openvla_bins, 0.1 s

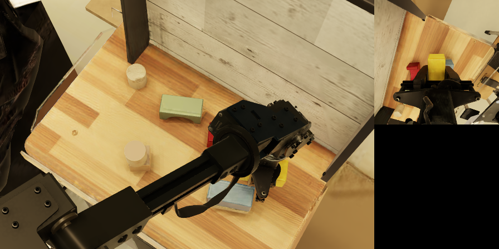R 94 54 706, -1 36 93, -18 92 -35, 28. Camera 771, 0 -36 -93

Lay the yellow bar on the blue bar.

119 135 132 127 129 131 0
